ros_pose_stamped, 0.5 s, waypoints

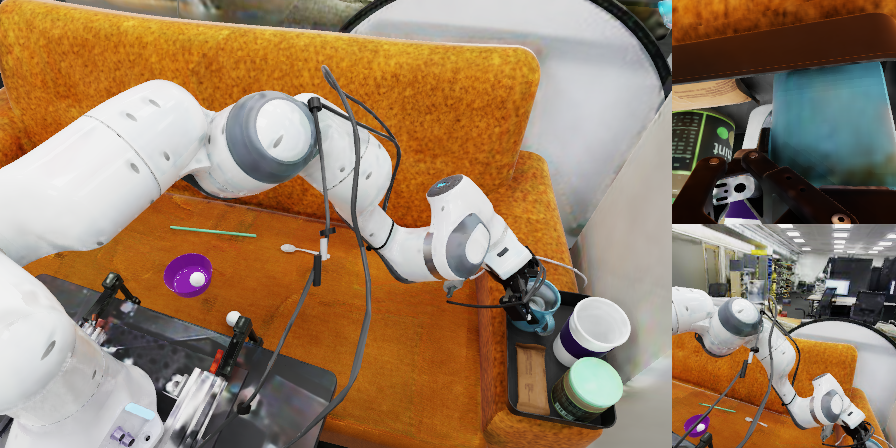R 477 -619 222, -8 -70 -71, 99 -10 -1, 81. Camera -74 -383 1065, 57 20 -79, 33 -94 0
pose: {position: {x: 0.4768, y: -0.6185, z: 0.2225}, orientation: {x: 0.686, y: 0.620, z: -0.284, w: 0.253}}
gripper: {position: 0.0810}

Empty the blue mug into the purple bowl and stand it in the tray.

pose: {position: {x: 0.4799, y: -0.6240, z: 0.2128}, orientation: {x: 0.686, y: 0.619, z: -0.285, w: 0.253}}
gripper: {position: 0.0411}
